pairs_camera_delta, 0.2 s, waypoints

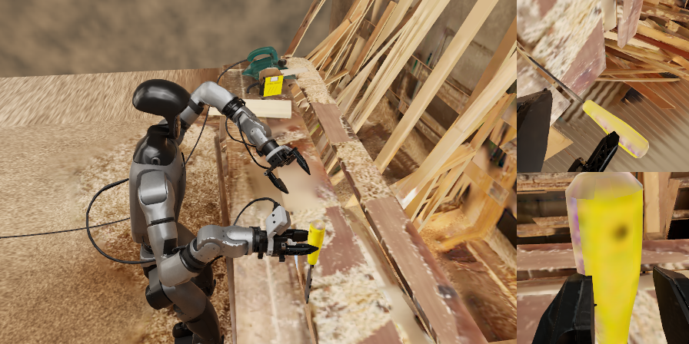R 120 158 821, 99 4 12, 8 60 -80, 32. L 105 26 1010, 60 78 -20, 66 -62 -42, 80. Camera 829, 0 -80 -59

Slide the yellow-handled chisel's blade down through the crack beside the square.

R: position x=+0 y=+4 z=+5 rotation rx=-0.2 ry=-0.1 rz=-0.5 grip=-32 | L: position x=+0 y=+0 z=+0 grip=+1
